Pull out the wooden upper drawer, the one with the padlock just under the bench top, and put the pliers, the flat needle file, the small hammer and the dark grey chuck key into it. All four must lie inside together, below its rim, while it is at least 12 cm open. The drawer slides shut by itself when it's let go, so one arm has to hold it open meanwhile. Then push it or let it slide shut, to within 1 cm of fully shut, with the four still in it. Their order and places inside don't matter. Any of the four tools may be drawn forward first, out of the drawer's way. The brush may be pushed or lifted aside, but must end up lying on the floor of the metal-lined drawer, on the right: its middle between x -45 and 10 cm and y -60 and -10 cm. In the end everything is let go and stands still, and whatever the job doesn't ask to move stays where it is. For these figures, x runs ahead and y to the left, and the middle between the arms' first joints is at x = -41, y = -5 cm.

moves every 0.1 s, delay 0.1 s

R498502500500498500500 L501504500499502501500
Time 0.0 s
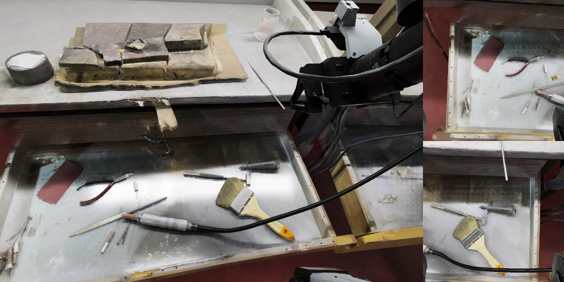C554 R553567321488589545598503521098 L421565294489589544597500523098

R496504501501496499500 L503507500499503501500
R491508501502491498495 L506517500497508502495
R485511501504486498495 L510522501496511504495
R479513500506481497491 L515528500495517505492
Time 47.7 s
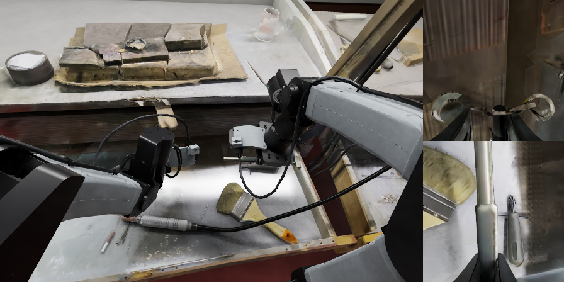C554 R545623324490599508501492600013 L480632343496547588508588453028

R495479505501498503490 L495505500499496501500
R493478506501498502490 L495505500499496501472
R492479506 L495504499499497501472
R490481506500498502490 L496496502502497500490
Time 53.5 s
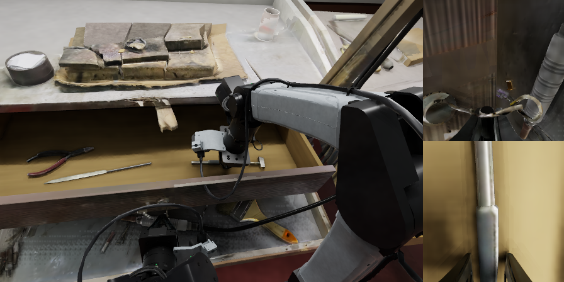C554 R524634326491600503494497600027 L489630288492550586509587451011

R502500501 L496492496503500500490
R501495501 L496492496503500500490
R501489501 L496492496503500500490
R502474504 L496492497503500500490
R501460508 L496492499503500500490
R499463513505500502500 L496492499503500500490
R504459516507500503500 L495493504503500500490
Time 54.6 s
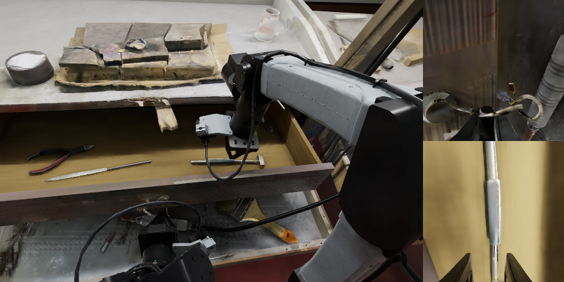C554 R527619327492600498495501600027 L488630290493549587509587452011

R523450512509498504500 L492496528
R521460507509498504506 L492496533
R520469503509497504506 L491496538
R517476499507497504500 L491497537501500503490
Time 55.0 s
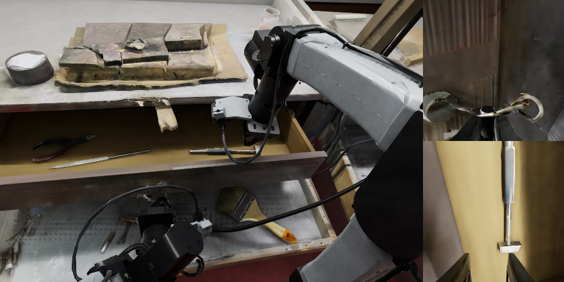C554 R535609330491600503496497600031 L487631300494548587510587453011

R519484495506497504500 L491497539500501503490
R521493492505497503500 L491497540500501503490
R521498490504498503500 L492497536500501503490
R521506493505498503509 L492497539500501503490
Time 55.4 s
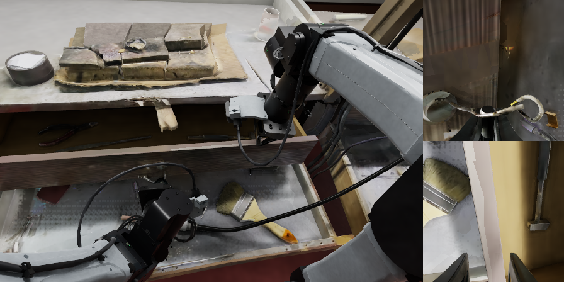C554 R541607328490599506496494600032 L485632312493548587511587452011

R521513495506497504509 L491498540
R518512494504497503500 L493498534
R516516498504497503509 L494498529501502502490
R516521503505497503509 L495498523
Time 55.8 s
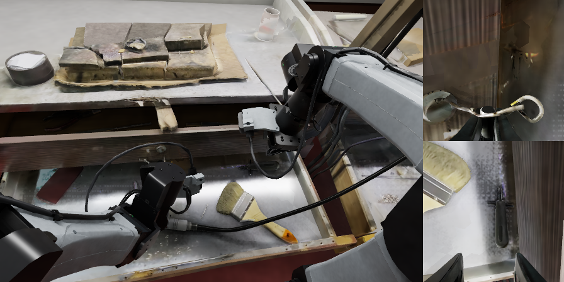C554 R548613327488599508496491600043 L483633324493548587511587452011

R518528504505498503500 L495498522
R514520501503497503500 L496497517
R512523502502497503506 L496497515
R512529506502497503506 L497497512
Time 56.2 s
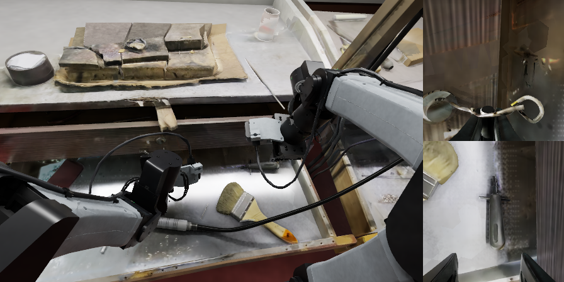C554 R553622330487598513495486599051 L482633331493548587511588453011

R513535506501498503500 L497497512
R511528502500498503500 L497497511
R508522501501498503500 L497497509
R507517503501498503500 L498497506
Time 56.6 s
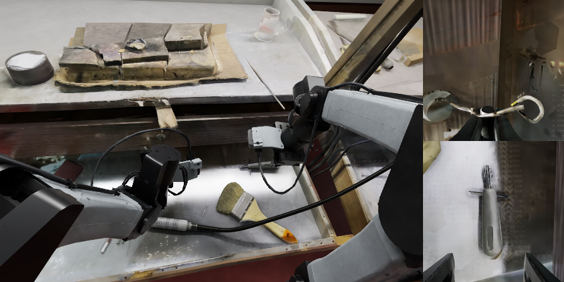C554 R557632332485598515495484599055 L481633333493548587511588453011

R506517502501498503500 L498497504
R505515501 L498497504
R504512500 L498497504
R504510500 L498497504
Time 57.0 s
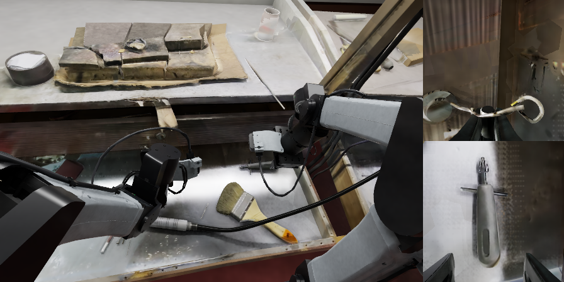C554 R558637334484597516494483598055 L481633334493548587511588453011

R504506499 L498497504
R504506499 L498497503
R503507500 L498497503
R504509500 L499497502
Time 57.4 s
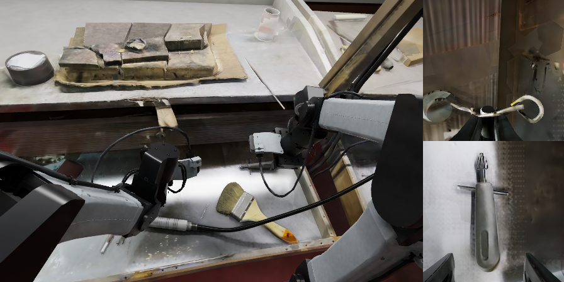C554 R559639335484597516494483598055 L481633335493548587511587453011

R503508499 L499497501
R503504499 L499497501
R502502498 L499497501
R502501498 L499497501
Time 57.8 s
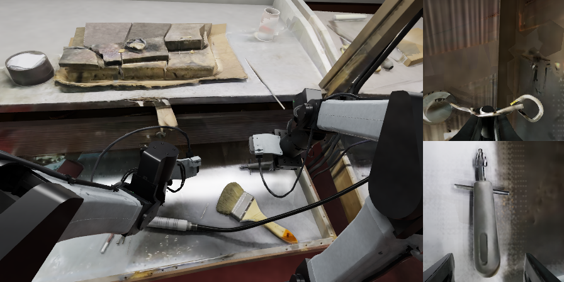C554 R559642335484597516494483598055 L481633335494548587510587452011

R502500498 L499497500
R502500498 L499497500
L499497500
L499497500
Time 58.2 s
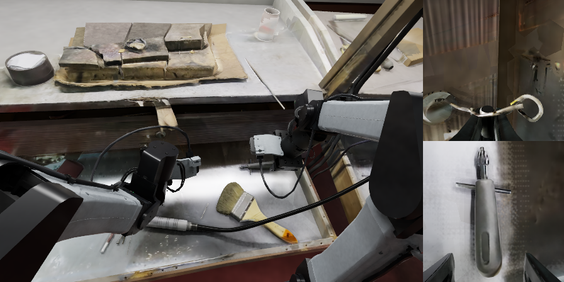C554 R560642335483597516494483598055 L481633335494549587510587452011

L499497500
L499497500
L499497500
L499497500
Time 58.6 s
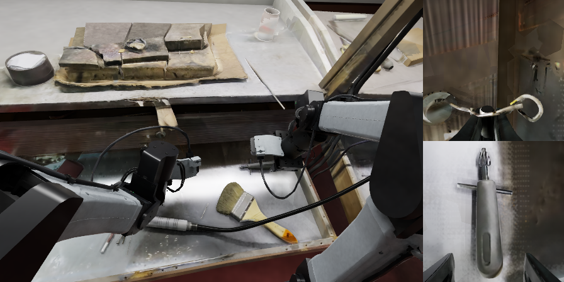C554 R560642335482597516494483598055 L481633335494549587509587452011

L499497500
L499497500
R500504501501499500500 L499498500
R500509502501497500500 L499498500
R499519501500495500500 L499498500
R499528500499494500500 L499498500
R498532497497495500500 L499498500
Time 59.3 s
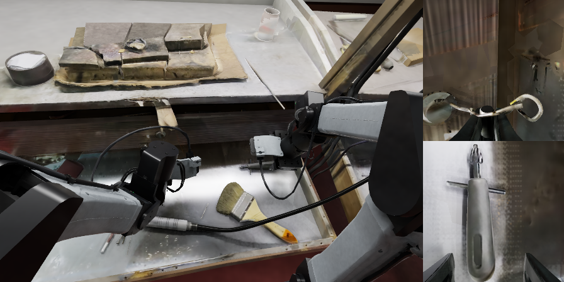C554 R560644337482596519491479597055 L481633335494549587509587452011

R498529496496497501500 L499498500
R498521497497498501500 L499498500
R498517498 L499498500
R498512497 L499498500
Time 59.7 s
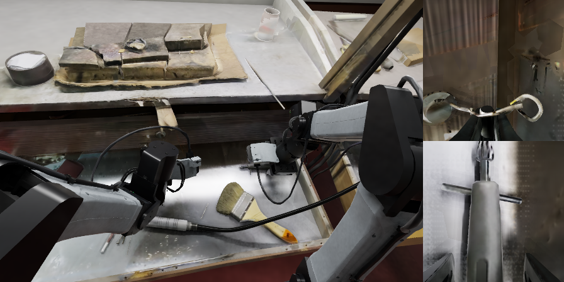C554 R560652337481597517488480597055 L481633335494549587509587452011

R498510497 L499498500
R498510497 L499498500
R498510497 L499498500
R498510497 L499498500
R499510497 L499498500
R498510496498500500460 L499498500
R499510496498500500460 L499498500
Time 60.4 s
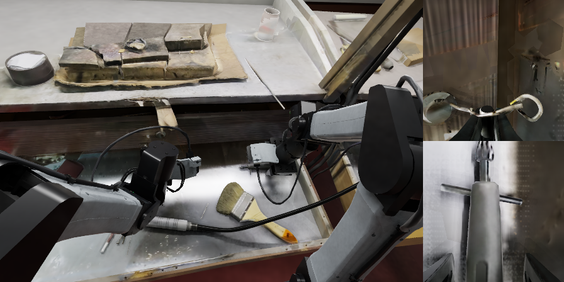C554 R560652337481596518488480597045 L481633335494549587509587452011

R499509495497500500465 L499498500
R499507494497500500476 L499498500
R499507495497500500476 L499498500
R499507495497500500476 L499498500
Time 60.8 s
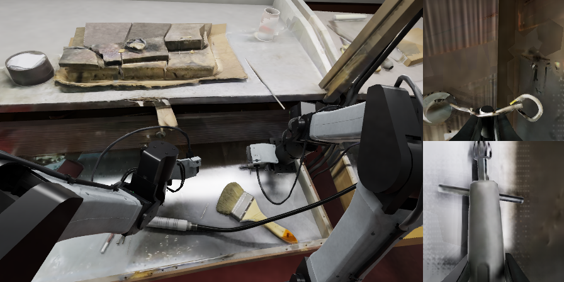C554 R560653337480596519488479597025 L481633335494549587509587452011

R499507495497500500490 L499498500
R499507495497500500490 L499498500
R499502495497500500490 L499498500
R499498495497500500490 L499498500
R499486496 L499498500
R499474497 L499498500
R499470501 L499498500
R501466512505500499490 L499498500
R502468519508500498490 L499498500
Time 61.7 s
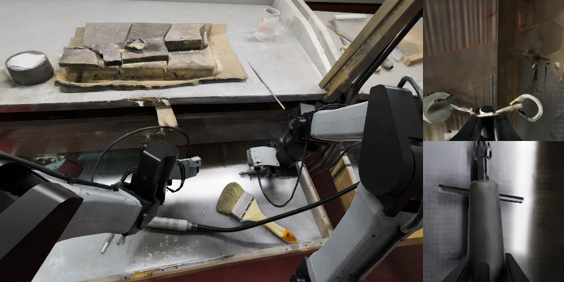C554 R559652331479597509488488599025 L481633335494549587509587452011

R502472521509500498490 L499498500
R502476518508500498490 L499498500
R502477517508500498490 L499498500
R502477517508500498490 L499498500
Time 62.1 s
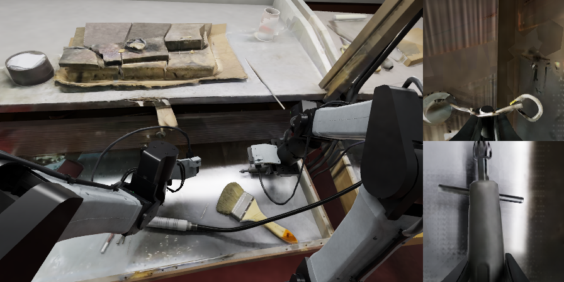C554 R559650332479597510488488598025 L481633335494549587509587452011

R503477517508501498490 L499498500
R503481514506501499490 L499498500
R502489508503501499490 L499498500
R501497502 L499498500
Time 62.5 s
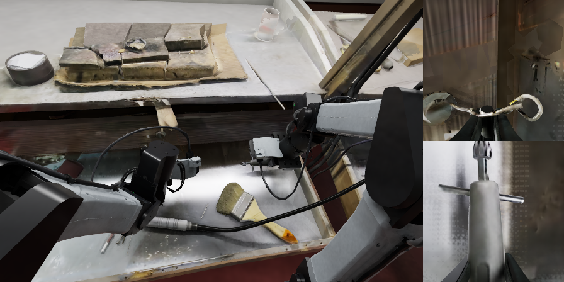C554 R559645336480597516488481597025 L481633335494549587509587452011

L499498500
L499498500
L499498500
L499498500
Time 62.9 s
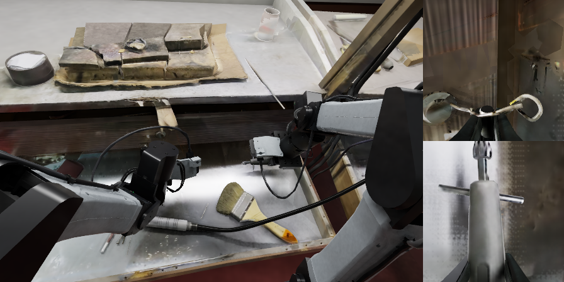C554 R560644336481597516488481598025 L481633335494549587509587452011

R499495497 L499498500
R498491495501501500490 L499498500
R495479489503501501490 L499498500
R492472482502502501490 L499498500
R491481481 L499498500
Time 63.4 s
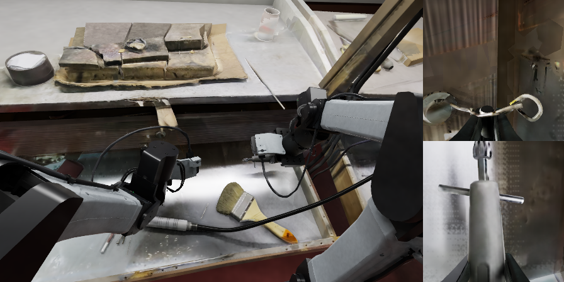C554 R560638336481596519489478597025 L481633335494549587509587452011

R487483481499502502490 L499498500
R483483479498502502490 L499498499
R480475478499502502490 L499498499
R485483485 L499498499
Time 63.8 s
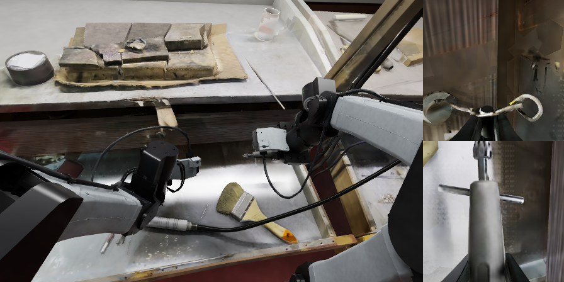C554 R556628332481596523492475597025 L481633335494549587509587452011

R484484493499502501490 L500498495
R480482498498503501490 L500497492
R475471505501503501490 L501497489
R483475508503503501490 L501497488
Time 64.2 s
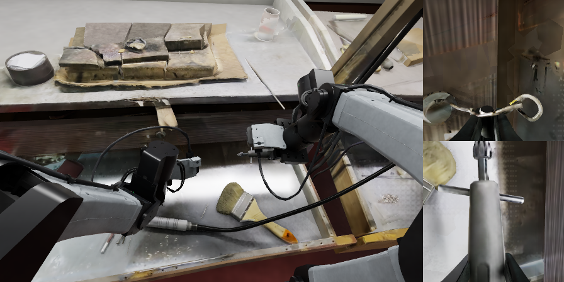C554 R551620328480596521493477597025 L481633335494549587509587452011

R482477513503503501490 L501497479
R479479515501503501490 L501496470
R477481517 L501496467
R480489517499503501490 L502495460
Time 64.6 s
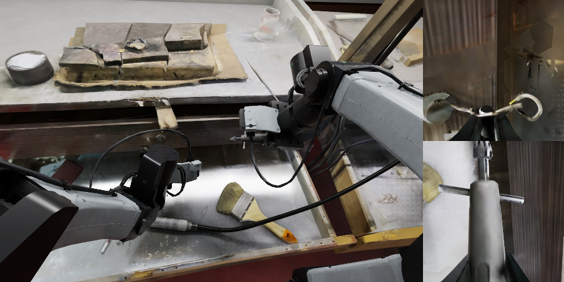C554 R544609333480594527495472596025 L482633331495549587508587451011

R482497514497503501490 L503495456501497500490
R485502511497502500490 L502495459501497500490
R485503511 L502494457502496499490
R486506512498502500490 L503493456503496499490
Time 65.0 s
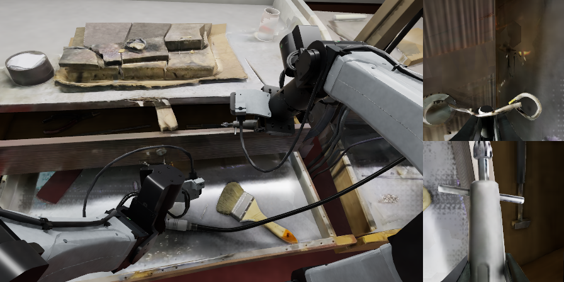C554 R539605337479594528497470595025 L484632319495550586507586450011

R487507511 L502493460503496499490
R488513510 L502493458503496499490
R488517511 L503493457504496499490
R489518510 L502492462504496499490
